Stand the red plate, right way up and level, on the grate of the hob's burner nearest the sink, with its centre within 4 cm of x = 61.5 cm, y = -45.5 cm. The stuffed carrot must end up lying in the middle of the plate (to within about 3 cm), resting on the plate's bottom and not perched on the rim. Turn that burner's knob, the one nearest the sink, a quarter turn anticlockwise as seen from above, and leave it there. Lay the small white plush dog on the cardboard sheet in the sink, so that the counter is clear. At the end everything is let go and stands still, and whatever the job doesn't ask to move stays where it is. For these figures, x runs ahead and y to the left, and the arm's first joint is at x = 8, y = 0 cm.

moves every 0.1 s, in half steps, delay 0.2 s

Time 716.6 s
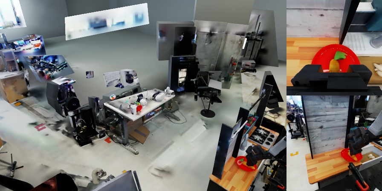C529 R743856561455579543571502570023

R499496504
R498496503
R498496503
R499498502
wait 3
R499498502500500500537
R499498502500500500537
R498498499500500500526
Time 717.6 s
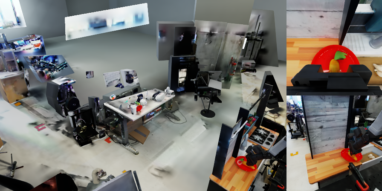C529 R743855562455578543571502570029

hold
hold
hold
hold
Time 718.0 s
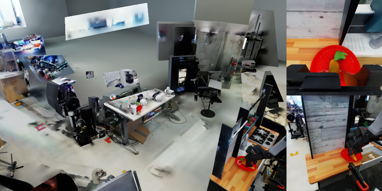C529 R743855562455578544571502570061

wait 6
R502482497
R504464495
R507438488
R507412481
R505418471506490482500
R504440465511480466500
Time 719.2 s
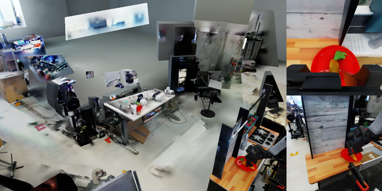C529 R743852562455578543571502570060

R506474439516468439500
R506490421520458422500
R507488422526454414500
R514490430530454412500
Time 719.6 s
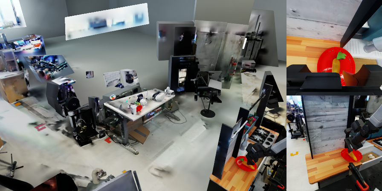C529 R741844557462581544563488577060

R529506449529460414500
R546526460526464414500
R555544474521472420500
R555548484518476431500
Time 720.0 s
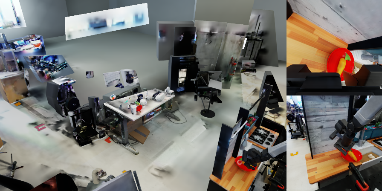C529 R735841546478584550534459585060

R542536495516482447500
R531524499513484460500
R520508500508490473500
R511500499506492482500
